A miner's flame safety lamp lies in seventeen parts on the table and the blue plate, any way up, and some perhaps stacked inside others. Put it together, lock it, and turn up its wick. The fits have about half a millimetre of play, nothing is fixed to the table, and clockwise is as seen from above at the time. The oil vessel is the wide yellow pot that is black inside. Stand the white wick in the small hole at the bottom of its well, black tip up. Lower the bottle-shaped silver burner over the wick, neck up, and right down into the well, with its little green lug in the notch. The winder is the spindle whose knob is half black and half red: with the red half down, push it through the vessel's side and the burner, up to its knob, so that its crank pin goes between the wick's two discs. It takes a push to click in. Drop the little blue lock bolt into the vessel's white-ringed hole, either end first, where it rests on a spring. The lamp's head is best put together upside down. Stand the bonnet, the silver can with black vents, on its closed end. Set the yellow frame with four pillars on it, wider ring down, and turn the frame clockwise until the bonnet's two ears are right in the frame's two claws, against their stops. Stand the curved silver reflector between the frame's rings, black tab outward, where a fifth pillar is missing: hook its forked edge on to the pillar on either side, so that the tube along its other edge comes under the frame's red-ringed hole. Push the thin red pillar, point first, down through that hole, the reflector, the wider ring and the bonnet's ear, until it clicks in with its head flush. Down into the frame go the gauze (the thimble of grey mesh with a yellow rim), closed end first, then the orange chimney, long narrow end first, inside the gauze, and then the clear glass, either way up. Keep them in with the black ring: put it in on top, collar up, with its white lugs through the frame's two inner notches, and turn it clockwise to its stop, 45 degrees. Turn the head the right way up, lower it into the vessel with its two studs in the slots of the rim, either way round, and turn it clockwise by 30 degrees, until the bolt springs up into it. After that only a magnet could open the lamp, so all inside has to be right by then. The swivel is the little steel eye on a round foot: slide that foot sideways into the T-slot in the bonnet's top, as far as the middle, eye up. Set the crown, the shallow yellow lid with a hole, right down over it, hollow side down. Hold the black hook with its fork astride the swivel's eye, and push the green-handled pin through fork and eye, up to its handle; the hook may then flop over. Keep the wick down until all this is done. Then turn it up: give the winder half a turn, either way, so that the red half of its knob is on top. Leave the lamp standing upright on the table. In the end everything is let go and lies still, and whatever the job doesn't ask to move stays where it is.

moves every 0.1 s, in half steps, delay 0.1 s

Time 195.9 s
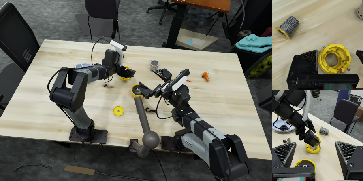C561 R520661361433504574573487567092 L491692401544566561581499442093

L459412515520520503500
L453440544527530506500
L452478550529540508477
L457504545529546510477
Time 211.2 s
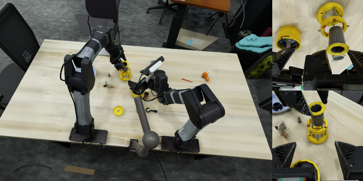C561 R505688381433535566570500571092 L488682397538592510496491600052

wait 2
L500516500496500502500
L500532500490500503500
L500542500488500503500
L500552502486500503500
L500562502484500505500
L502564502484500505500
L500554502488500503500
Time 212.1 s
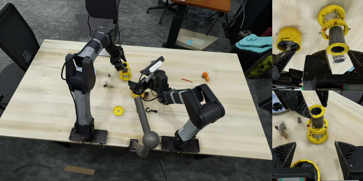C561 R505688381433535566570500571092 L488685397537593507496494600052

L500550502488500503500
L502550500488500503500
L500554498486498503500
L500552498488500503500
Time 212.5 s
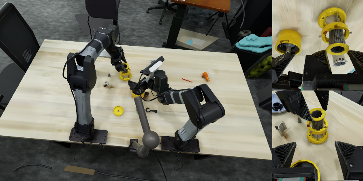C561 R505688381433535566570500571092 L488687398536593506496495600052

L502550500488500503500
L502552500488500503500
L502550502488498503500
L502542502490500503500
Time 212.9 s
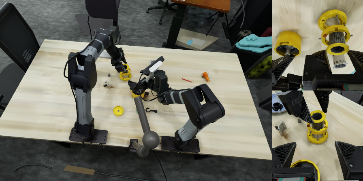C561 R505688381433535566570500571092 L488690398536593505496497600052

L502536500492500503500
L502534500492498503500
L502534500492498503500
L500534498492500503500
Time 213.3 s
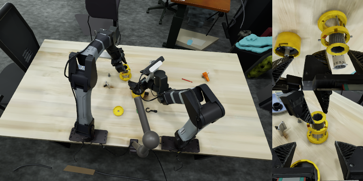C561 R505688381433535566570500571092 L488691398536593504496497600052

L500530498492500503500
L502520498
L502508498
hold
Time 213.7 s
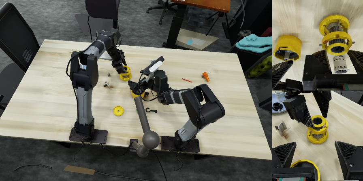C561 R505688381433535566570500571092 L488695398535594501496500600052

hold
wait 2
L500500500500498500524
L500500500500498500524
L500500500500500500513
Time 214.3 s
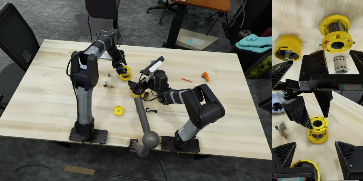C561 R505688381433535566570500571092 L488695398535594501496500600067

hold
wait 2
R506484506504502502500 L491476511508498499500
R515466509510504503500 L482454521516498501500
R543468515504512494460 L481446519516498501500
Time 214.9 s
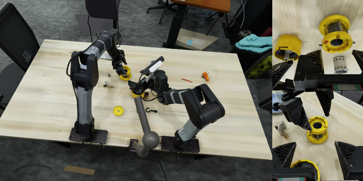C561 R505687381433535566570500571092 L488695398534594501496500600074

R572472519497518486460 L485438515514500501500
R578474528497520484472 L489434513514500501500
R581462538501522482491 L492436507508502497500
R583458542501522480495 L496442496500502496500
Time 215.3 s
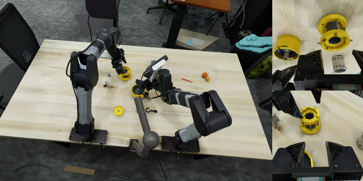C561 R515689380442546567575500566047 L488692399533594502496499600074

R573454541505520482500 L500450498500502496500
R577452542505522482500 L500466506
R583458540500522478500 L498480506
R577458538501520482500 L498484506
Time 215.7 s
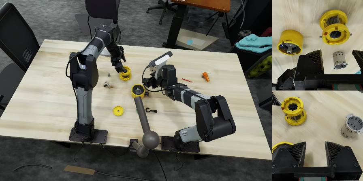C561 R526689382454558568581495558044 L487687398533595501496500600074

R577466540501520480500 L498484506
R581482538494522476500 L498486506
R573486535495520480500 L498486506
R579484540494520478500 L498490504
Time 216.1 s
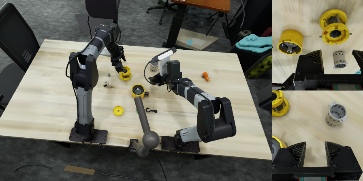C561 R538689384469568567586490551044 L487686398533595501496500600074

R587488538490522475500 L498494504
R587488536490522477500
R591482537492524475500
R597484537492524473500
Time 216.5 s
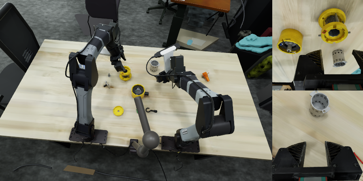C561 R549689386484576562589483544044 L487685398534594502497499600074

R587484536494522476500
R591490533492522475500
R597494531490524473500
R586494530492522477500
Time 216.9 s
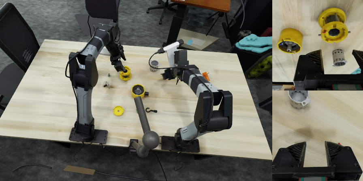C561 R561689388499582557590476536044 L487685398534594502497499600074

R590498529490522475500
R596500529488524473500
R588502530490522477500
R594502527490522475500
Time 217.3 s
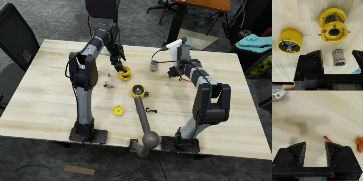C561 R573690390515586550590467529044 L487685398534594502497499600074

R598504525488524473500
R590502525490522475500
R596504523490524475500
R600504521488524473500
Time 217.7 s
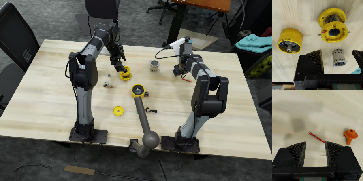C561 R584692393530587541588459524044 L487685398534594502497499600074

R592502521490522475500
R596504519488524473500
R600504519486526471500
R594504519490524475500
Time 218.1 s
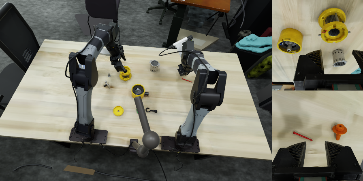C561 R596694395543585530585450519044 L487685398534594502497499600074

R593504515490524475500
R587502512490524477500
R581500514492522477500
R573502513493520480500
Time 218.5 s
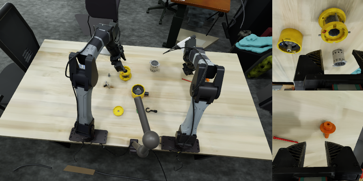C561 R607696397555581519580442516044 L487685398534594502497499600074

R555500508497516486500
R545504511501512488500
R541508509501510490500
R539512513501510492500
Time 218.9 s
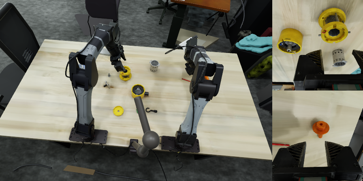C561 R612697397560578514577438515044 L487685398534594502497499600074

R539514513502508494500
R537512513502508494500
R535510513502506494500
R535512513500506494500
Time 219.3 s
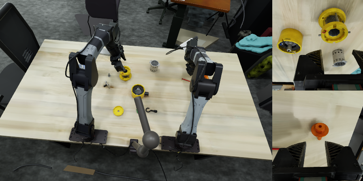C561 R614699398562578512576437514044 L487685398534594502497499600074

R533510512500506494500
R529506510502504494500
R527502508502504494500
R525500506502504496500
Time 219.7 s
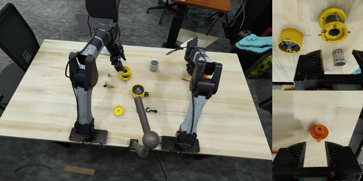C561 R616700399563577512576436514044 L487685398534594502497499600074

R522502502500504496500
R522502502500506496500
R518502505
R512502503
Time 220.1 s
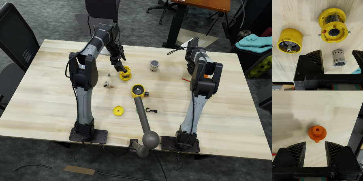C561 R618700399564576511575435513044 L487685398534594502497499600074

R504500502
hold
hold
hold
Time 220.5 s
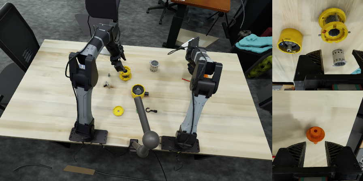C561 R619700400565575511574434512044 L487685398534594502497499600074

hold
hold
hold
hold
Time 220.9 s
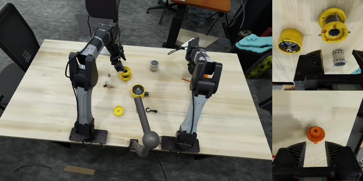C561 R619700400565575510574434512044 L487685398534594502497499600074

hold
R496496494502498504500
R489492489502498506500
R506500496506494504500
R520508503512492501500
R520502501508492501500
R514502493500492502500
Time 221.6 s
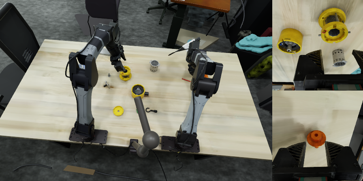C561 R621703401565575514574434509044 L487685398534594502497499600074

R506502500500492502500
R502510502500492502500
R502518498496494502500
R502524494494494502500
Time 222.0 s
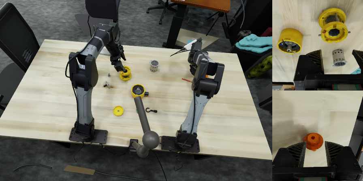C561 R624704402565574516574433509044 L487685398534594502497499600074

R500524494494494504500
R502528494494494504500
R504530494494496502500
R504532494494496502500
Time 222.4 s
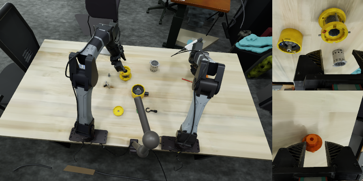C561 R625704402565574516574433509044 L487685398534594502497499600074

R504532494494496502500
R502526494494496502500
R499520492494494502500
R495518492496494502500
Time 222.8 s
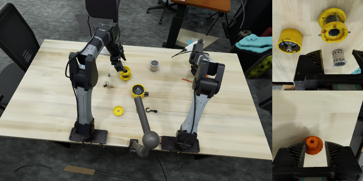C561 R627706402566574515574433509044 L487685398534594502497499600074

R493516492496494502500
R493518490494496504500
R493514490494496504500
R493512492496496502500
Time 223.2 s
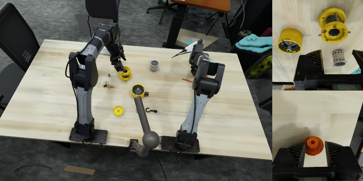C561 R627707402565574516574433509044 L487685398534594502497499600074

R495510492
R496502498
R498494504
R500494504
